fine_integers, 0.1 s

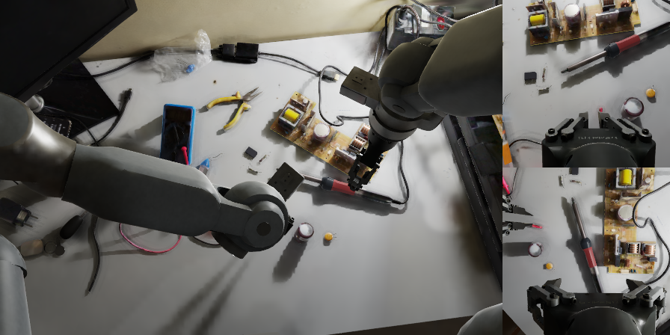R 375 -249 129, -6 3 -100, 76 -64 -6, 101. L 333 -81 48, 25 -20 -95, -73 -68 -5, 17. Camera 88 -4 999, 34 -4 -94, -12 -99 0
37494,-24942,12939,-28007,-13079,663,10137,33254,-8124,4754,27646,-12271,4790,1668

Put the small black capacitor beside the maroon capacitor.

37492,-24944,12935,-28010,-13077,662,10173,33971,-4943,6858,28367,-10709,5085,1742
